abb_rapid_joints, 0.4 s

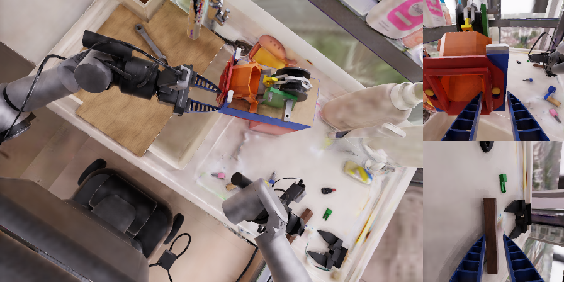R joints -41 -69 66 -112 -26 109 -31, 299 -506 22, 13 -81 -57, -7 -58 81, 28. L joints -26 28 -23 -105 82 39 138, 431 -69 166, 38 -91 -14, -92 -39 1, 37. Camera 249 -71 743, 15 -8 -98, 56 -81 15
T_ROB_R: MoveAbsJ [-40.9,-69.4,66.0,-111.8,-26.3,109.3,-30.6], vmax, fine, tool0;
T_ROB_R: g_MoveTo 27.8;
T_ROB_L: MoveAbsJ [-26.0,28.2,-22.9,-105.4,82.2,38.9,137.9], vmax, fine, tool0;
T_ROB_L: g_MoveTo 36.5;

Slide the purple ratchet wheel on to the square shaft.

T_ROB_R: MoveAbsJ [-53.7,-71.6,79.3,-115.5,-35.0,109.4,-22.9], vmax, fine, tool0;
T_ROB_R: g_MoveTo 27.9;
T_ROB_L: MoveAbsJ [-26.7,29.8,-24.4,-105.5,83.1,37.1,137.6], vmax, fine, tool0;
T_ROB_L: g_MoveTo 35.5;
